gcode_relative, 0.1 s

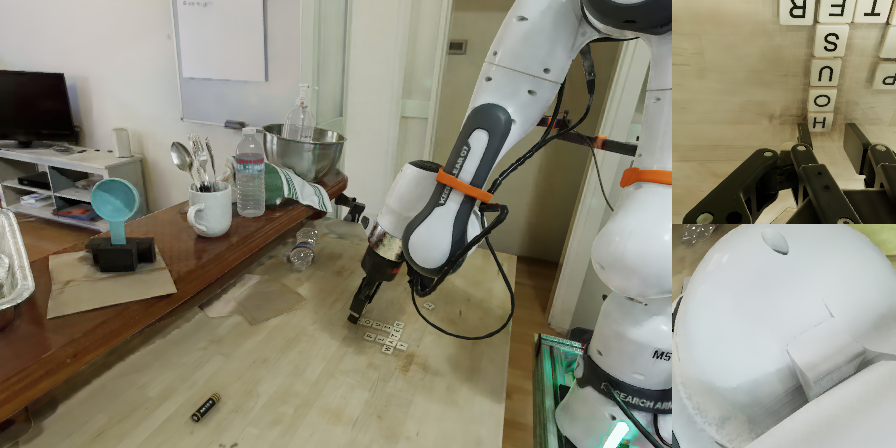R 448 -60 22, 31 1 -95, 0 100 1, 32. Camera 223 634 518, 35 -86 -38, -92 -39 5

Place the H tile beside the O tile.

G91 G1 X-3.8 Y-1.1 Z14.7 A0.0 B2.8 C-0.1 S71.7
